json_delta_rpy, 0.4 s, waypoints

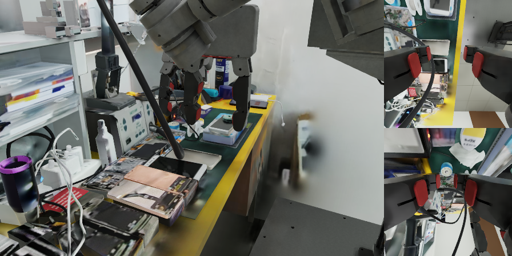R 508 7 66, -7 58 -81, -99 -11 0, 55. L 290 155 132, -1 0 -100, -100 -8 1, 106. Camera -9 860 438, 43 -81 -39, -88 -47 0

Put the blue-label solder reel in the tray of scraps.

{"right": {"position": {"x": 0.3, "y": -0.5, "z": -24.3}, "rotation": {"roll": 2.1, "pitch": 0.3, "yaw": -1.9}, "grip": 0.53}, "left": {"position": {"x": -2.3, "y": -1.9, "z": 0.5}, "rotation": {"roll": -0.1, "pitch": 0.0, "yaw": -0.1}}}
